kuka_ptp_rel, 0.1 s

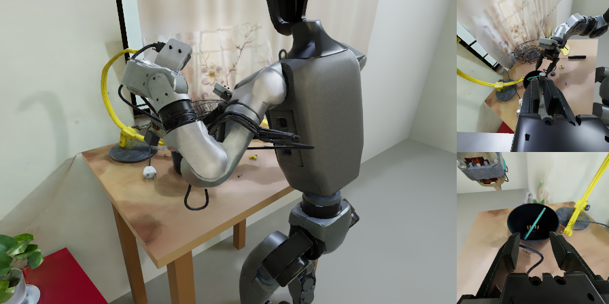R joints -43 -15 32 -21 17 47 36, 241 102 124, 17 91 -38, 98 -19 -2, 46. L joints 14 58 74 -36 -45 42 -85, 173 208 257, 52 -74 -42, -85 -45 -26, 8. Camera -402 533 461, 69 -55 -47, -62 -78 0

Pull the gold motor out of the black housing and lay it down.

R: PTP_REL {A1 -4.83, A2 0.53, A3 1.04, A4 -0.54, A5 0.65, A6 5.85, A7 0.19}
R: GRIP(30.4)
L: PTP_REL {A1 3.75, A2 -1.68, A3 0.34, A4 -0.39, A5 1.50, A6 -6.10, A7 -0.31}
L: GRIP(0.0)
